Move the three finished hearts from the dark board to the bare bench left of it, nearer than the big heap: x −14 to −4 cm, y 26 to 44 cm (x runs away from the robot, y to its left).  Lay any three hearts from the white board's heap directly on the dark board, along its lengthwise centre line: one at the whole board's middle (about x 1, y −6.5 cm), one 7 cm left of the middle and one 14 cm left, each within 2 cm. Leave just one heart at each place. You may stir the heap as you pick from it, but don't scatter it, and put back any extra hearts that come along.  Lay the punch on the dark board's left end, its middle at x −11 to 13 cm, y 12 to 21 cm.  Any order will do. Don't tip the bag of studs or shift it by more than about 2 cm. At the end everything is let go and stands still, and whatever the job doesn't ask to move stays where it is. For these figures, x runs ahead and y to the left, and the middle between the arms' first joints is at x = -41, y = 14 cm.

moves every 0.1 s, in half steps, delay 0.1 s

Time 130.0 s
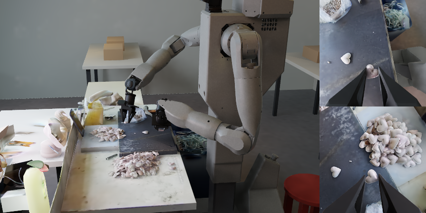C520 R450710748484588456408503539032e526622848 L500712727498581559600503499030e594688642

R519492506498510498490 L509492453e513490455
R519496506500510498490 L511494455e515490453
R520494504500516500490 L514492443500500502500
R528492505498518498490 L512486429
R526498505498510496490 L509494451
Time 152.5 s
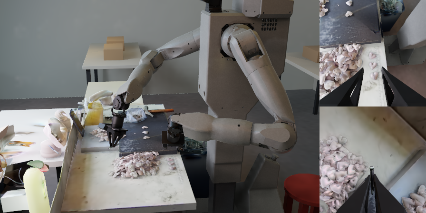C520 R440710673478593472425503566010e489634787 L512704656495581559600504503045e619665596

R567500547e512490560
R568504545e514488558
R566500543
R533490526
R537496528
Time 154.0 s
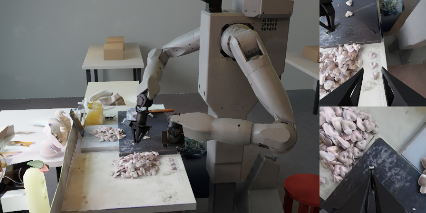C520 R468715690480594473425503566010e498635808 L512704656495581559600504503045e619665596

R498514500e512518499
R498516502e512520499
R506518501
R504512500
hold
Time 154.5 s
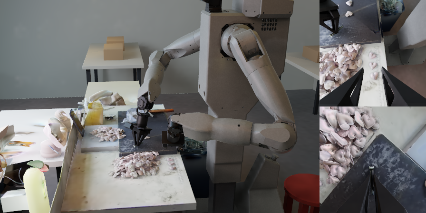C520 R468718691480594472426504567010e500639808 L512704656495581559600504503045e619665596

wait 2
R496498500
hold
R498498500500500500537
R498498500500500500537
R500500500500500500529
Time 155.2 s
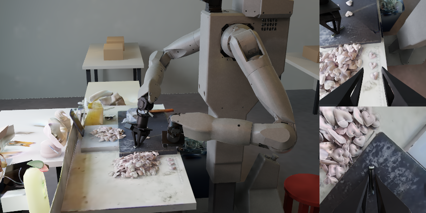C520 R469719691480594473425504567026e500639808 L512704656495581559600504503045e619665596

R500500500500500500509
hold
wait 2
R504482504
R507466509
R509444513
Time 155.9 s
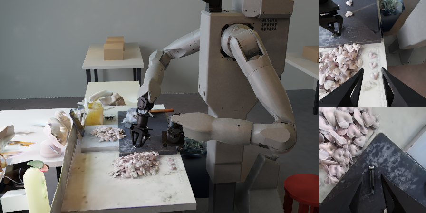C520 R469718691480594472425504566044e500638809 L512704656495581559600504503045e619665596

R508434517
R508432519
R510432517
R510440517
R508446515e486454521
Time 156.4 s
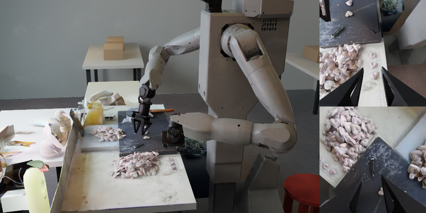C520 R471702694480594472425504566044e499632814 L512704656495581559600504503045e619665596

R505470511e487464513
R495482506
R496494500
R504504504
R504504504
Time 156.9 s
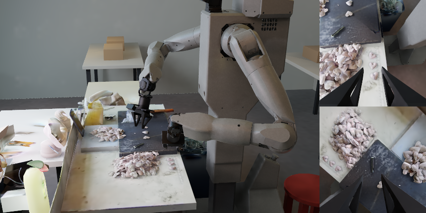C520 R471695695480594472425504566044e497627816 L512704656495581559600504503045e619665596

R502504502
R502504502
hold
hold
hold
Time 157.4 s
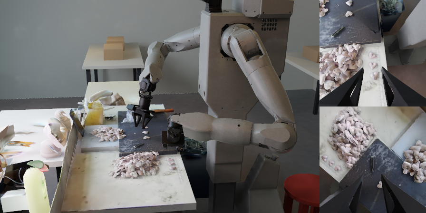C520 R472696695480594472425504566044e498627816 L512704656495581559600504503045e619665596

hold
hold
hold
hold
hold
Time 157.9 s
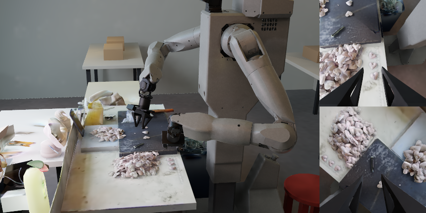C520 R472696695480594472425504566044e498627816 L512704656495581559600504503045e619665596

hold
hold
hold
hold
hold
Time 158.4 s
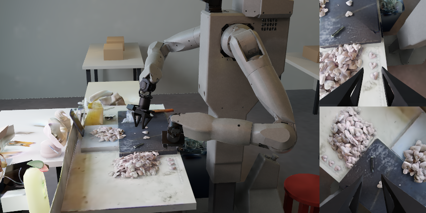C520 R472696696480594472425504566044e498627816 L512704656495581559600504503045e619665596

done
